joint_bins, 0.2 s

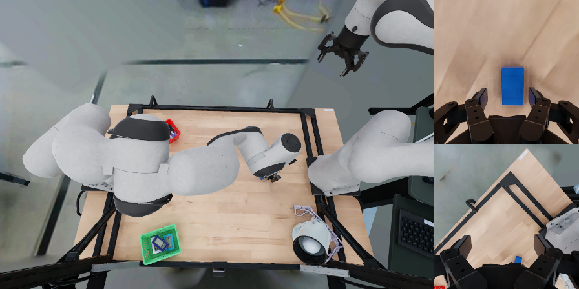R joints -37 -53 -27 -149 -22 99 38, 296 -375 397, 0 0 -100, -70 -71 0, 85. L joints -34 55 40 -96 -44 131 -51, 17 -196 36, 1 3 -100, -85 -52 -3, 58. Camera -258 30 930, 41 -1 -91, 2 -100 2

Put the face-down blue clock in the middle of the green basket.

128 128 128 128 128 128 128 255 129 129 127 128 127 129 129 173
